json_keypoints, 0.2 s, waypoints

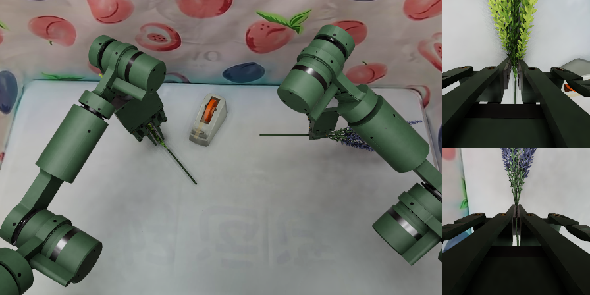R 487 -207 114, 11 -14 -98, -99 4 -12, 1. L 564 144 24, 7 -12 -99, 55 -82 14, 11. Camera 59 38 921, 46 -5 -89, -10 -99 0
{"right": {"points": [473.6, -191.0, 232.0, 497.5, -207.7, 115.2, 476.6, -207.0, 112.7]}, "left": {"points": [555.8, 158.1, 142.8, 573.0, 131.5, 26.1, 555.8, 157.0, 21.8]}}

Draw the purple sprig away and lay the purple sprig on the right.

{"right": {"points": [481.3, -210.4, 224.8, 494.4, -230.3, 106.8, 475.5, -224.1, 105.4]}, "left": {"points": [555.5, 157.9, 142.8, 569.7, 136.0, 25.2, 558.6, 152.4, 22.5]}}
